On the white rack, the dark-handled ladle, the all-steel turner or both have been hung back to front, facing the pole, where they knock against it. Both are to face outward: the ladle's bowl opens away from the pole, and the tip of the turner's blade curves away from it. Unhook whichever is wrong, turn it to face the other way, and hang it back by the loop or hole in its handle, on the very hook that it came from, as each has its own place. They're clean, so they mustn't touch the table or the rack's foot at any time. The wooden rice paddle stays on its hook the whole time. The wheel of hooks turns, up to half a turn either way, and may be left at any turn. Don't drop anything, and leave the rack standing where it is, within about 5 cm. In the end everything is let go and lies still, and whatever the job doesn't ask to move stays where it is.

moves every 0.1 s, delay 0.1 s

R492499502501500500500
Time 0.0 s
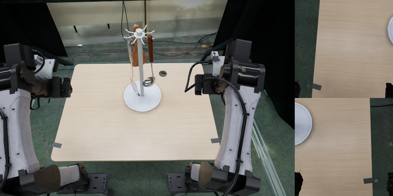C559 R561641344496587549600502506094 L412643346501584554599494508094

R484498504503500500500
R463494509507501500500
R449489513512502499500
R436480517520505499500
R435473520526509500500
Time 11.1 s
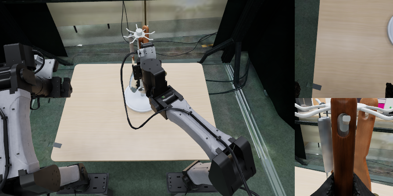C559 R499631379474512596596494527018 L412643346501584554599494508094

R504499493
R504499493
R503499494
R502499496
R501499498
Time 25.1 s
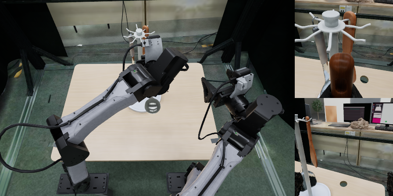C559 R560622347461499592592495539093 L494619371487527595598493516018

R503503501 L490500501501495503490
L490500501501495503490
L490500501501495503490
L490500501501496503490
L492501501501496503490
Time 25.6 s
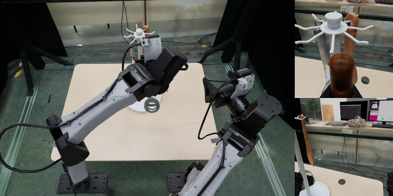C559 R562623347464500593593497536093 L493619371485527595598493517018

L494501501500497502490
L496502500
L499502500
hold
hold
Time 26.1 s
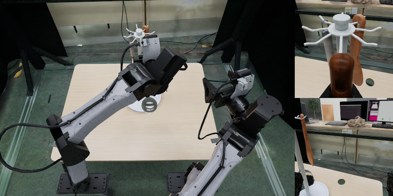C559 R562623347464500593593497536093 L490619371482526595598495520018

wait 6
L500500501
L500500502
L499500504500499500490
L498500505
L498500505500499499490
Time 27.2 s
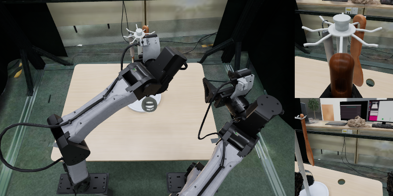C559 R562623347464500593593497536093 L490619372481526595598495521018

L498500505
L499500503
L501500502
hold
L502500501
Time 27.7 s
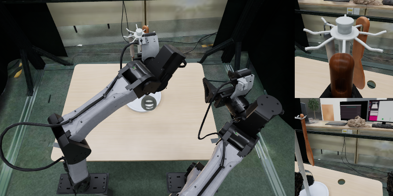C559 R562623347464500593593496536093 L489619373480526595597495522018

hold
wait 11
L500500501
L499500503501499500490
L499500504
L499500505
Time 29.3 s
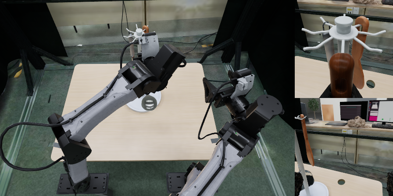C559 R562623347464500593593496536093 L489619373480526594597494522018

L500500505501498500490
L500500505
L500500505
L498500504
L498498503
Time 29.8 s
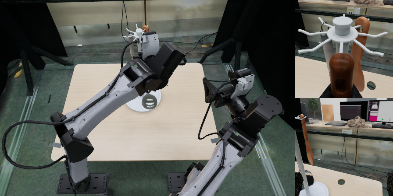C559 R562623347464500593593496536093 L489620375479526594597494523018

L499498502
hold
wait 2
L500499502
L499500504
L498502506
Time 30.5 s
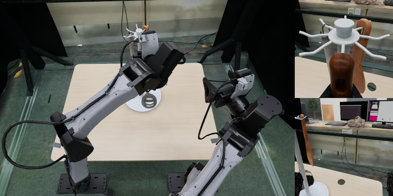C559 R562623347464500593593496536093 L489619376479526594597494524018

L498504507
L499507508
L499507509
L498507509503499501490
L498506508505498501490
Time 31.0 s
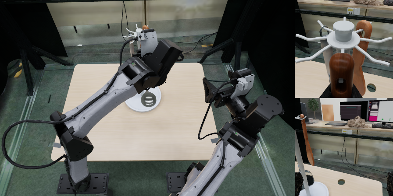C559 R562623347464500593593496536093 L489620378479526594597494523018

L497504506508498502490
L496496503511499502490
L494495501512500503490
L494495500512500504490
L494495500512499504490
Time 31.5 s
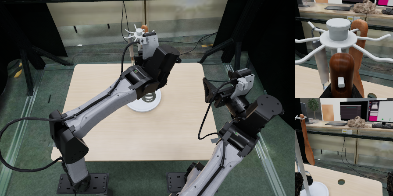C559 R562623347464500593593496536093 L489622382478515596597494523018

L494495501512499504490
L494496500511499503490
L494496499509500503490
L494496498506500503490
L494497497503500502490
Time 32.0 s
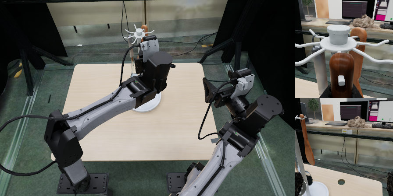C559 R562623347464500593593496536093 L489621383477501597597494523018

L494497495
L494497495
L495497495
L495497495
L496497496
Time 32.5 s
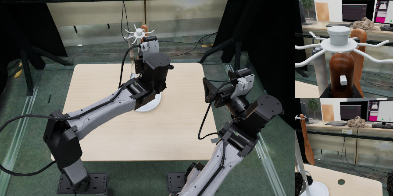C559 R562623347464500593593496536093 L488621383477499597597495522018

L497498497
L499498498
L499498498
hold
hold
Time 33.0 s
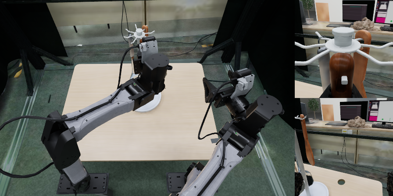C559 R562623347464500593593496536093 L487620382477499597597495522018

hold
hold
hold
hold
L500501500500500501540
L500501500500500501540
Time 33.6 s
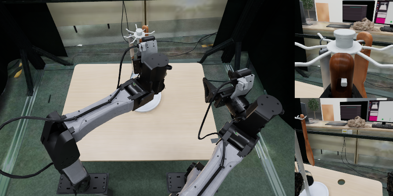C559 R562623347464500593593496536093 L487620382477499597597495522022

L500501499500500500540
L501503500500500501539
L504505494499500501532
L505505488499500501514
L507501473500502500500
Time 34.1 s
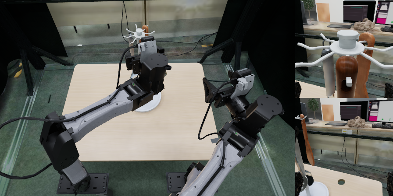C559 R562623347464500593593496536093 L486620381477499597597495523093

L509500460500505500500
L493493464501520499500
L476488474502534499500
L466483491503546498500
L471475503504554496500
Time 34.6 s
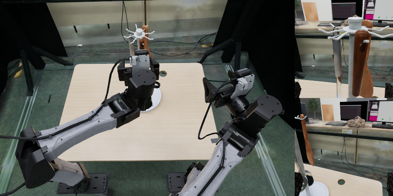C559 R562623347464500593593496536093 L480620370494500600600497506093

L488478512504562498500
L504491516502569502500
L511502521500572505500
L509501523500574504500
L510497519500567503500
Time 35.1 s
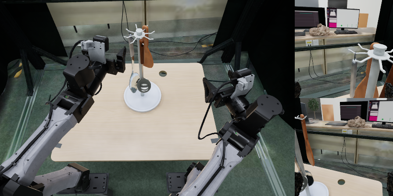C559 R562623347464500593593496536093 L465612380538494592592493461093

L511488511502560501500
L514485498504548500500
L519488487505535500500
L524491481505524500500
L518489487505516500500
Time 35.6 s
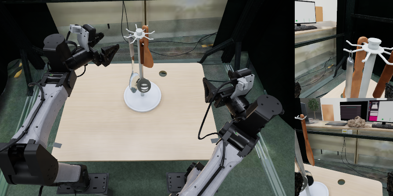C559 R562623347464500593593496536093 L466613388575497566566490425093

L512490494505511500500
L510491497504508500500
L507493499504506500500
L505498501502503500500
L503501501
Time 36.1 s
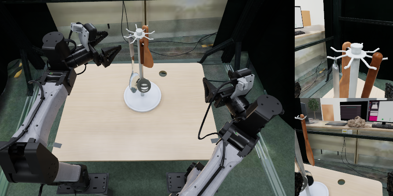C559 R562623347464500593593496536093 L470610385581494558557493418093

L502501501
hold
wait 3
L499500502
hold
hold
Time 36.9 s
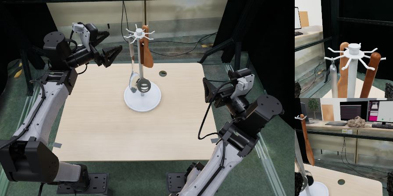C559 R562623347464500593593496536093 L471610385582494556556494417093

hold
hold
L505502503499498500500
L511502505499497500500
L524503505499497500500
L530503505499496500500
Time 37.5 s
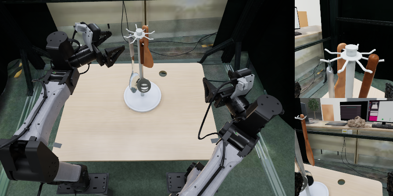C559 R562623347464500593593496536093 L474610385583494556556494417093

L532502503499497500500
L529500503499497500500
L519499503500496500500
L512500503499496500500
L503501503499493500500
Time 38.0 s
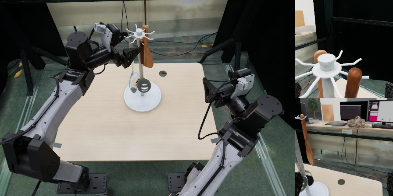C559 R562623347464500593593496536093 L489610384584494554554494416093

L499501503499491500500
L498501502499490500500
L496501501499489500500
L494501499499487500500
L492501498500485500500
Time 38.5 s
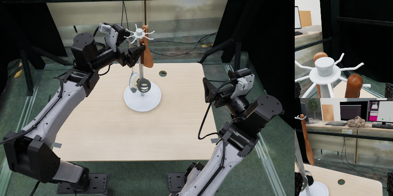C559 R562623347464500593593496536093 L490610386579494561561494421093

L492502495500483500500
L492502494499482500500
L493502493500481500500
L493502493500481500500
L494502493500482500500
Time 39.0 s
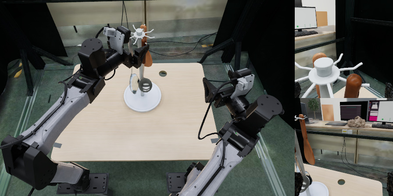C559 R562623347464500593593496536093 L491610385568494573573494432093

L493502494500482500500
L493502494499482500500
L494502494499482500500
L494502494499482500500
L493502495499482500500
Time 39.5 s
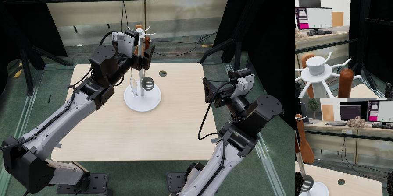C559 R562623347464500593593496536093 L494610382554494584584494446093

L493502497499481500500
L494502499499481500500
L496502501499482500500
L498501503499482500500
L500501504499482500500
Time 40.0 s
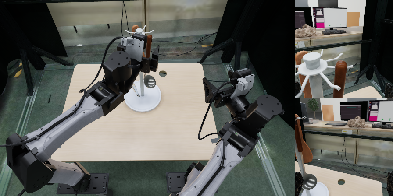C559 R562623347464500593593496536093 L495610380538494592592495461093

L500501504499482500500
L501501504499483500500
L501502504499483500500
L501502504500484500500
L502502504500484500500
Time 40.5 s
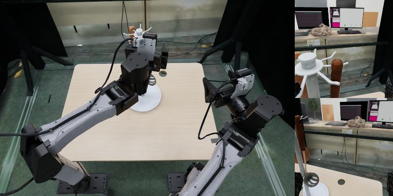C559 R562623347464500593593496536093 L499610380520495598598495480093

L502502505500484500500
L504501506500485500500
L504501506500486500500
L504501506500488500500
L503501505500490500500
